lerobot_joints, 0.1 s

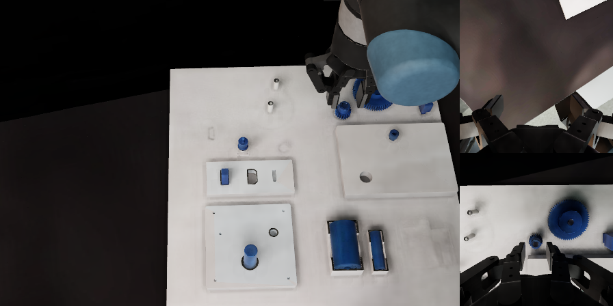R joints -195 -66 105 -129 -90 1, 591 -271 55, 0 0 -100, -29 -96 0, 29. L joints -205 -117 115 -88 -91 17, 323 246 308, -1 -2 -100, -66 -75 2, 85. Camera 186 35 789, 45 -15 -88, -32 -95 0
{"right_j1.pos": -195.1, "right_j2.pos": -65.9, "right_j3.pos": 105.3, "right_j4.pos": -129.3, "right_j5.pos": -89.9, "right_j6.pos": 1.5, "right_grip.pos": 34, "left_j1.pos": -204.5, "left_j2.pos": -117.3, "left_j3.pos": 115.3, "left_j4.pos": -88.0, "left_j5.pos": -91.0, "left_j6.pos": 16.9, "left_grip.pos": 100}

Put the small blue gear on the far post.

{"right_j1.pos": -195.1, "right_j2.pos": -65.5, "right_j3.pos": 105.5, "right_j4.pos": -129.9, "right_j5.pos": -89.9, "right_j6.pos": 1.5, "right_grip.pos": 34, "left_j1.pos": -204.5, "left_j2.pos": -117.3, "left_j3.pos": 115.3, "left_j4.pos": -88.0, "left_j5.pos": -91.0, "left_j6.pos": 16.9, "left_grip.pos": 100}
